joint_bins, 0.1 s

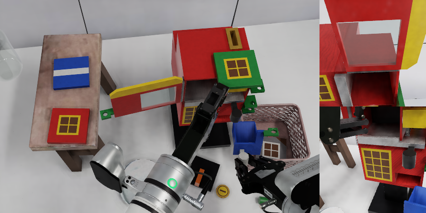R joints -20 109 -137 -112 -16 34 37, 325 -109 154, 73 30 -61, 32 -95 -8, 19. L joints -8 -113 146 93 -81 24 -27, 389 -47 312, 80 -60 -2, 2 -1 100, 23. Camera 109 81 834, 46 -6 -88, -12 -99 0

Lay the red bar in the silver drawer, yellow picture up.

119 132 129 138 116 104 128 0 134 134 124 138 120 118 144 100
